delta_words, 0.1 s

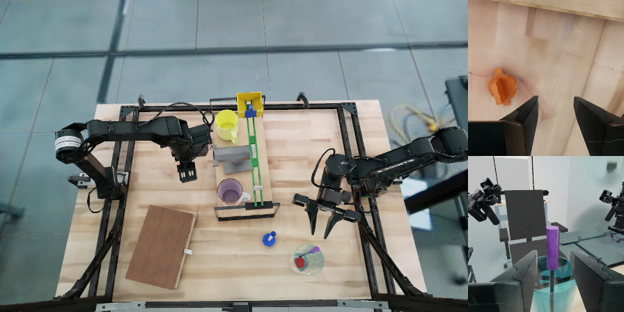R 224 813 123, -32 4 -95, -95 1 32, 30. L -181 928 381, 3 100 2, 21 2 -98, 34. Camera 1036, -2 92 40, 100 2 0

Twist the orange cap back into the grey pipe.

R right 0 open 1 L left 18 down 14 away 51 ccw 6 tipleft 1 open 1
